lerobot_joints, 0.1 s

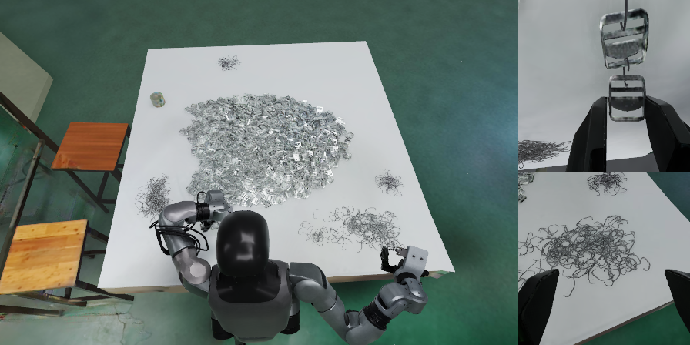R joints 26 -37 -90 -21 19 70 70, 81 -442 167, 78 -25 -58, -34 -94 -4, 82. L joints -95 48 -97 -14 -8 90 -82, 224 176 30, -24 33 -91, -95 -27 16, 26. Camera -121 -19 1038, 49 -1 -87, -2 -100 0
{"right_j1.pos": 26.1, "right_j2.pos": -36.8, "right_j3.pos": -89.6, "right_j4.pos": -21.3, "right_j5.pos": 19.0, "right_j6.pos": 70.3, "right_j7.pos": 70.3, "right_grip.pos": 100, "left_j1.pos": -95.2, "left_j2.pos": 48.1, "left_j3.pos": -97.3, "left_j4.pos": -13.5, "left_j5.pos": -7.9, "left_j6.pos": 89.9, "left_j7.pos": -82.2, "left_grip.pos": 32}

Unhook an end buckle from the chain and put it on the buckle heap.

{"right_j1.pos": 26.1, "right_j2.pos": -36.8, "right_j3.pos": -89.6, "right_j4.pos": -21.3, "right_j5.pos": 19.0, "right_j6.pos": 70.3, "right_j7.pos": 70.3, "right_grip.pos": 100, "left_j1.pos": -97.2, "left_j2.pos": 47.1, "left_j3.pos": -97.4, "left_j4.pos": -12.5, "left_j5.pos": -8.2, "left_j6.pos": 89.7, "left_j7.pos": -83.1, "left_grip.pos": 18}
